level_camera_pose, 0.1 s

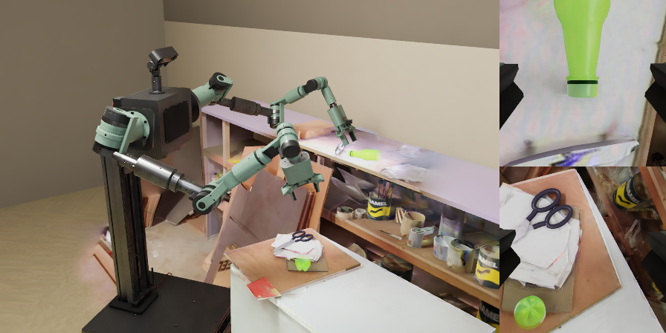R 202 661 1516, 28 84 46, 94 -35 7, 75. L 496 661 2143, 43 84 -33, -62 0 -79, 75. Camera 903, 0 34 94, 100 0 0
R550665629528584546594465507075 L624665786543584467438500421075

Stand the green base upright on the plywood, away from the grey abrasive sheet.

R550667630527584546594466507075 L624664786543584467439500421075
